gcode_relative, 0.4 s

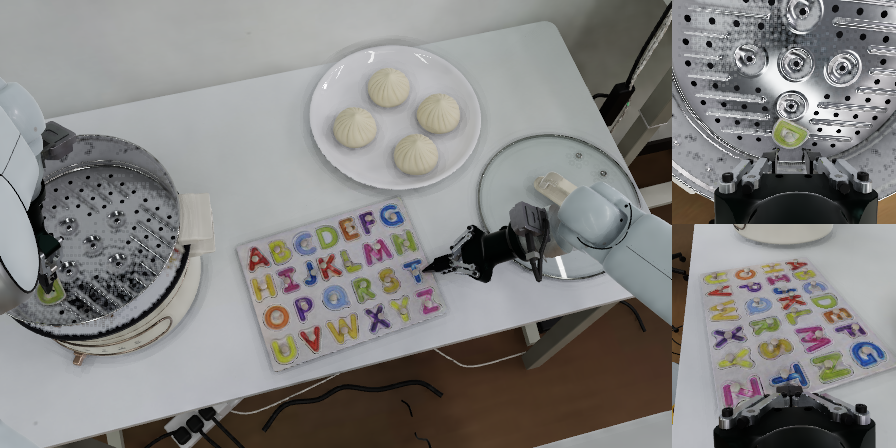R 463 -220 14, 18 69 -70, 97 -24 1, 0. L 534 349 183, -25 24 -94, -70 -71 1, 25. Camera 118 33 1071, 40 -11 -91, -26 -96 0

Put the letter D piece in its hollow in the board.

T2 G91 G1 X1.2 Y0.1 Z-4.0 A0.0 B-0.1 C0.0 S25.2
